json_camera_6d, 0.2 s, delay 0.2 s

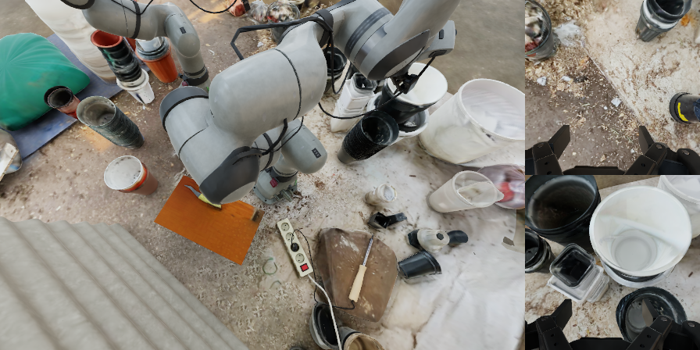R 402 -300 620, 36 2 93, 63 73 -26, 88. L -71 -727 810, 30 36 88, 26 86 -44, 86. Camera 863, 0 -36 -93
{"right": {"position": [0.402, -0.300, 0.620], "rotation": [0.690, -0.680, -0.249, 0.628, 0.733, -0.261], "gripper": 0.088}, "left": {"position": [-0.071, -0.727, 0.810], "rotation": [0.919, -0.359, -0.165, 0.258, 0.861, -0.438], "gripper": 0.086}}

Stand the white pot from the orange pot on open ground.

{"right": {"position": [0.402, -0.300, 0.620], "rotation": [0.690, -0.680, -0.249, 0.628, 0.733, -0.261], "gripper": 0.088}, "left": {"position": [-0.074, -0.613, 0.790], "rotation": [0.998, -0.044, -0.055, 0.007, 0.841, -0.541], "gripper": 0.040}}
